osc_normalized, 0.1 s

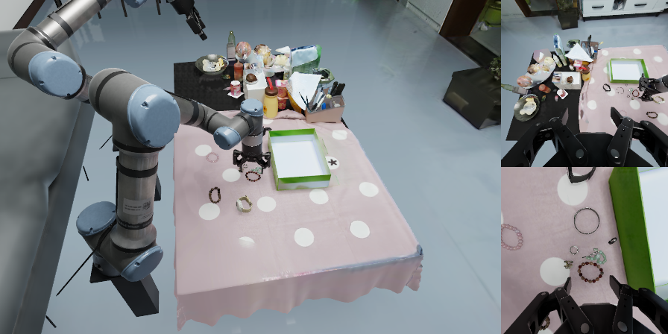R 491 -31 39, 0 0 -100, 96 -28 0, 79. L 371 360 427, 48 3 -87, -1 -100 -4, 88. Camera 337 -904 996, 12 68 -72, 99 -17 0

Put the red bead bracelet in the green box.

[0.002, -0.001, -0.005, 0.000, 0.001, 0.004, -0.79, 0.000, 0.000, 0.000, 0.000, 0.000, 0.000, -1.00]
